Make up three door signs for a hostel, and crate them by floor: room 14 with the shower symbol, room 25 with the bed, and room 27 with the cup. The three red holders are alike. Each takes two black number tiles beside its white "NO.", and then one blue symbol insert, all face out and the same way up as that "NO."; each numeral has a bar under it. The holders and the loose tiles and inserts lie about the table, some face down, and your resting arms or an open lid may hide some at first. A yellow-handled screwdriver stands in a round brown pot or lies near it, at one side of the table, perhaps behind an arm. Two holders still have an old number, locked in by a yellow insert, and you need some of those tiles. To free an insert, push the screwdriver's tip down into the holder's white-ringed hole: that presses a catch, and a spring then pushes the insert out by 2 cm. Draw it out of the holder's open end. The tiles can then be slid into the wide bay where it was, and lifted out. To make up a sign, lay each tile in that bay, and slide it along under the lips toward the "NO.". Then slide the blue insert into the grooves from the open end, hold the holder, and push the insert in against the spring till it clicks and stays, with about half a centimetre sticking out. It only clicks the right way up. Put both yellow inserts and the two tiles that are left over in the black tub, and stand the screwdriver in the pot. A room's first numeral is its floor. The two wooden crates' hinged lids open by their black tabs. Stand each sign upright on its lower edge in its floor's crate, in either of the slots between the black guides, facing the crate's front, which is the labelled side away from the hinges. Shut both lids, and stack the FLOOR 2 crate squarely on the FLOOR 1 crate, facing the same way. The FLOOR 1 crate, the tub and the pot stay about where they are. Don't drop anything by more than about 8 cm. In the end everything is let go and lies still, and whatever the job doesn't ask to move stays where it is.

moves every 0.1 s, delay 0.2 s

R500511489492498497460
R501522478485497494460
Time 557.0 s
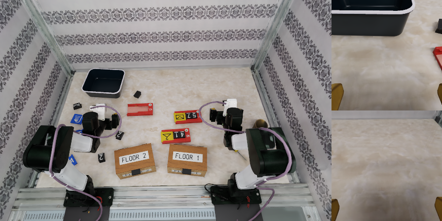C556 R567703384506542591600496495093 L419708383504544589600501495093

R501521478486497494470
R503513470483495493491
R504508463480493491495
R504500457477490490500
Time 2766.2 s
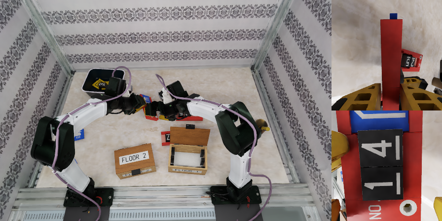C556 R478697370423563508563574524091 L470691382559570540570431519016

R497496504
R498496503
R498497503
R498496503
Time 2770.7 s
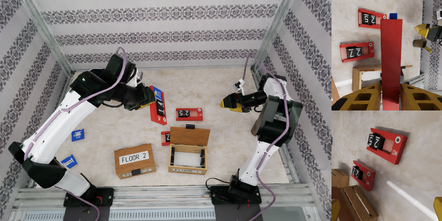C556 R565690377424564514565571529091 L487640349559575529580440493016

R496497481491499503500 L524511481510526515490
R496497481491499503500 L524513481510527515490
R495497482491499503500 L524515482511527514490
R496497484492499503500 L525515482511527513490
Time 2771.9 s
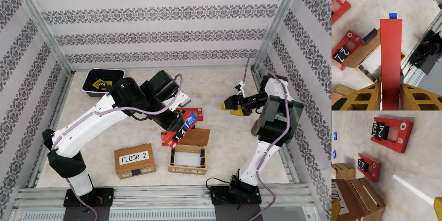C556 R564689372422562507562575524091 L509648328551585507556473422016

L521533487511529511490
L521532487512529510490
L520533488512529509490
L520535489512530509490
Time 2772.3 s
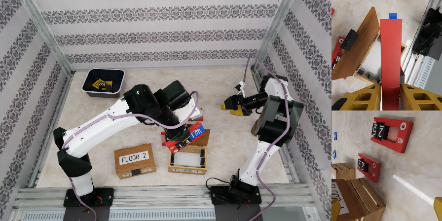C556 R564689372422562507562575524091 L514655323546589503535485408016

L520540493511530509490
L519545495511530509490
L515547498509526509490
L511544499508521508490
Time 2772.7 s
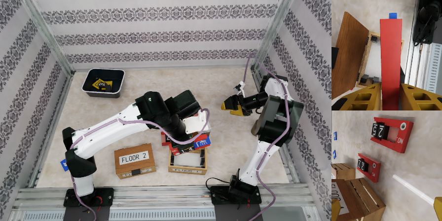C556 R564689372422562507562575524091 L518661319542591500509495401016

L509537500506516507490
L508529500505511505490
L507527500503508505490
L505527499501505505490
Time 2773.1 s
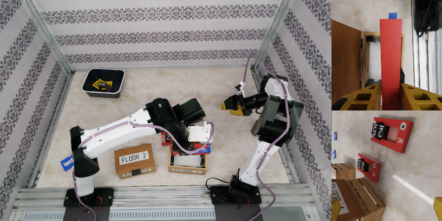C556 R564689372422562507562575524091 L519668319538592498494501400016

L503527499500503506490
L502526499500502506490
L501524499500502505490
L501524499500502505490
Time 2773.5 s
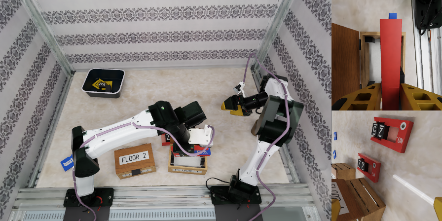C556 R564689372422562507562575524091 L519672319537593498492501400016

L501521498500502505490
L502516499500502504490
L502513499501502503490
L501513499500502503490
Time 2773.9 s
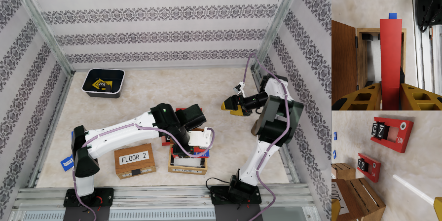C556 R564689372422562507562575524091 L519675319535594498492500400016

L501513498500502504490
L501511498500502504490
L501510498500502503490
L501510499500502503490
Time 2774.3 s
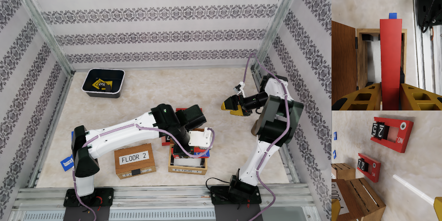C556 R564689372422562507562575524091 L519676318535594498491501400016

L501510499500501503490
L500509500500501503490
L500507500
L499503500
hold
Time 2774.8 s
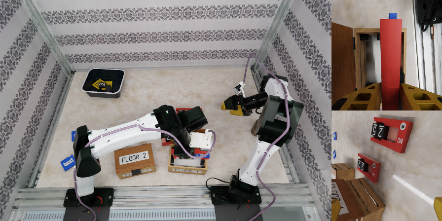C556 R564690372422562507562575524091 L520678318533594497490501400016

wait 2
L499506499
L499512499
L499518499
L501516500
L503508501502500497490
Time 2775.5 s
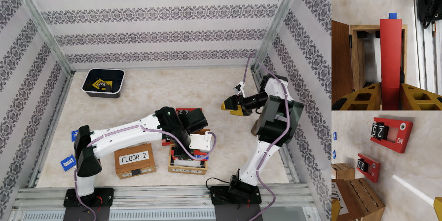C556 R564690372422562507562575524091 L519682318531595496490500401016

L502500503502499495490
L499496504502499495490
L495493504502499496490
L495488505502499495490
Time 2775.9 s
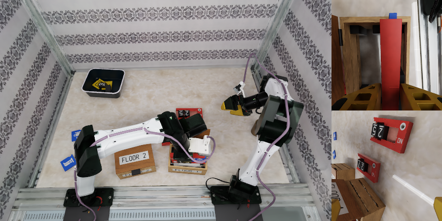C556 R564690372422562507562575524091 L518689318528596496490499401016

L493486505502499495490
L491485505502499495490
L490483504502499495490
L491483504501499496490
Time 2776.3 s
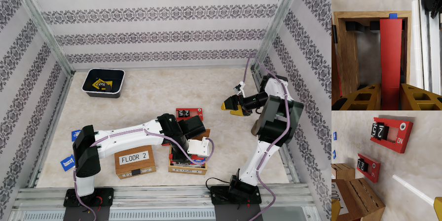C556 R564690372422562507562575524091 L517690317529596496489499401016

L492484504501499497490
L492486504501498497490
L493486504500498497490
L493486504500498497490
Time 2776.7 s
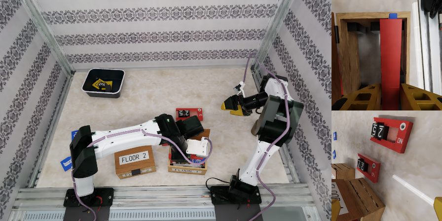C556 R564690372422562507562575524091 L517689317530595497489500401016

L493486504500498497490
L493487503
L495491501
L497498499
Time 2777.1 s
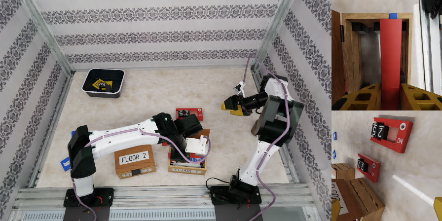C556 R564690372422562507562575524091 L516686319533594498490502401016

L498503498
L499504497
L499504497
L499504497
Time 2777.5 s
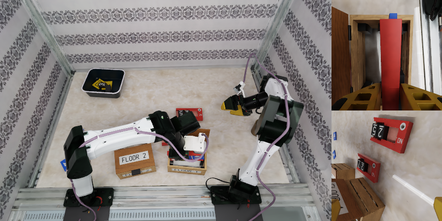C556 R564690372422562507562575524091 L515685319534594499491502400016

L499504497
L499504498
L499503498
L499503498
L500502499
L500502499
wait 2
L501504498500501502490
L501508497501501503490
L502510498501501505490
L502513499501501506490
L502515499501501506490
L503513500501501506490
L503507502502500504490
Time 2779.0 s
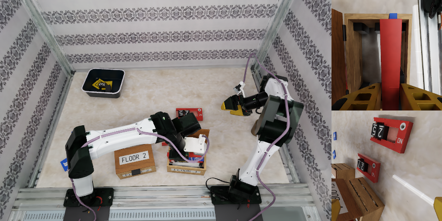C556 R564690372422562507562575524091 L515688318531595496490500401016

L503507502503500504490
L504506502503500504490
L504505502503501504490
L504504502502501503490
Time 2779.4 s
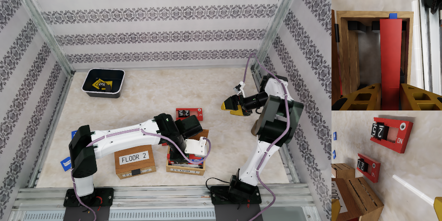C556 R564690372422562507562575524091 L515690318529596496489499401016

L503501502503500502490
L503499502503500501490
L503498502503500501490
L503499502503500501490
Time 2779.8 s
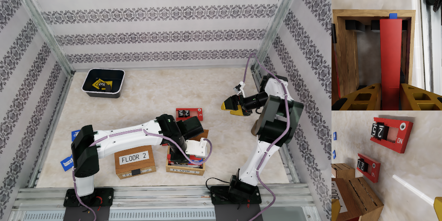C556 R564690372422562507562575524091 L515692318527596496489499401016

L503498503
L503498503
L503498503
L503498503
L503499502
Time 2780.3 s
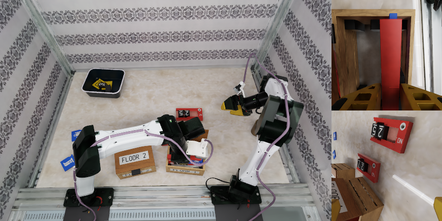C556 R564690372422562507562575524091 L516692317525597497489500401016

L503499502
L503499501
L502500501
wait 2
L501504500500500503490
L500509500501499507490
L504512500501500508490
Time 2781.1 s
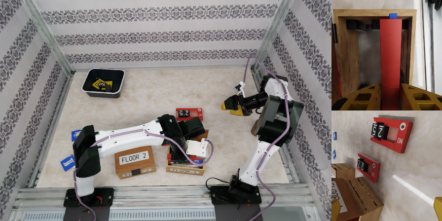C556 R564690372422562507562575524091 L516692318525597497489500401016

L505513500501499508490
L506515500501499505490
L506515500
L506514500
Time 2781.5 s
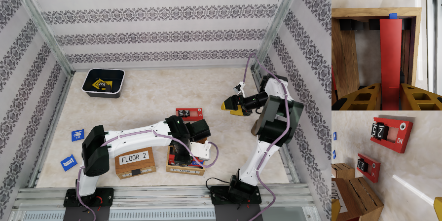C556 R564690372422562507562575524091 L517696318517598498488500401016

L507510500
L505511500
L504512500
L503514499
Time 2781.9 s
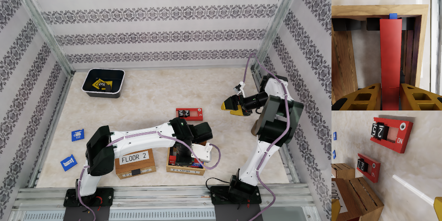C556 R564690372422562507562575524091 L518699318514599498488500401016

L502516499500499499490
L501516499
L501513499
L501512499
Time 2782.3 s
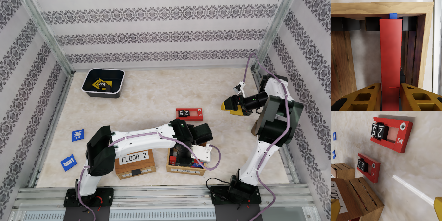C556 R564690372422562507562575524091 L518701318515599498488500401016

L501510499
L501509498
L501507499
L501504499
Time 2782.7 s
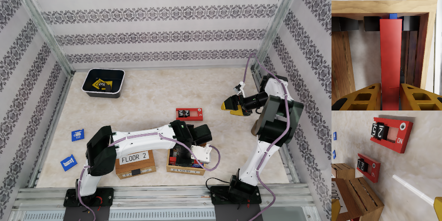C556 R564690372422562507562575524091 L518703318515599498488500401016

hold
hold
hold
hold
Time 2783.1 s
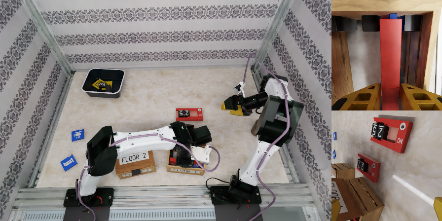C556 R564690372422562507562575524091 L518704318515599499489500401016

R491496496494502498460 L500500500500501500514
R482491492487504496460 L500500500500501500509
R472483488485505493460 L496494498499501502507
R463474485486504490461 L488489494497501506500
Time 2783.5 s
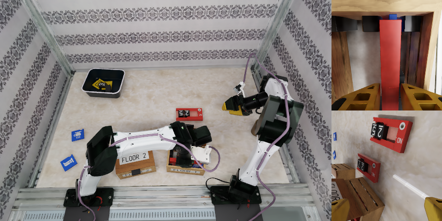C556 R564690371423563506563575519052 L519703318516599500489502401026

R461466484488505489471 L484483493497501508500
R456458482489507488490 L481465499497502505500
R451456481489508487500 L478451505498503502500
R452457484492509488500 L467457511499503501500
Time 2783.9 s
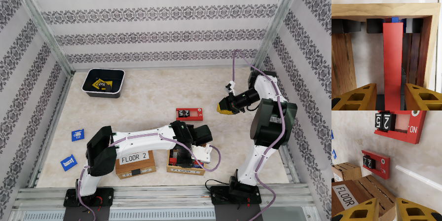C556 R551684368429570498570571508014 L518700318515599500489502401025

R457457488495509489500 L459464515499504499500
R465459491498511490500 L452472517500504498500
R477468495499510492500 L459481511499504499500
R475472496502508494500 L461488507498505500500
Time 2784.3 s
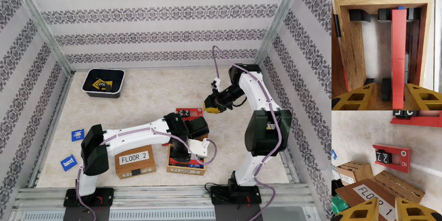C556 R536674364437577494578563499014 L511692323516599501488503401025

R471474497506506496500 L459491507498505500500
R462472498509504497500 L452492509497505500500
R469472502512504499500 L462488509498504498500
R482485505512503500500 L464487508499505497500
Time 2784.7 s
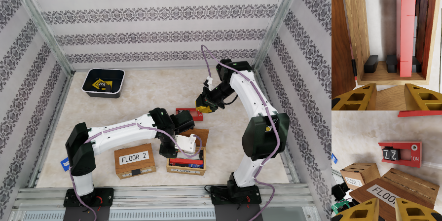C556 R528672361441580492581559493014 L500692325514599500487502401025

R493499507512501501500 L462489507498506498500
R496512505511499501500 L454492507497506499500
R497510504510499500500 L463490506498504499500
R497506505510499500500 L463491504498505498500
